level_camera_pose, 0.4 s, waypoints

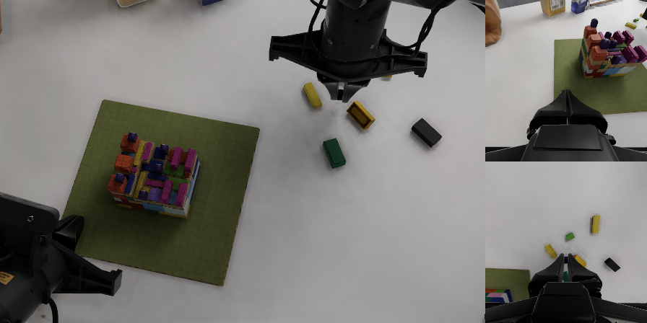R 97 653 375, 1 100 1, 99 -1 -16, 6. L -201 674 218, 21 68 71, 96 0 -29, 0. Camera 688, -2 92 40, 100 2 0
R524663344501600501599499484006 L450669305521568571596500471000

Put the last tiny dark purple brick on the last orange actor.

R518662340501600502587500451000 L450670304521570568596500471000
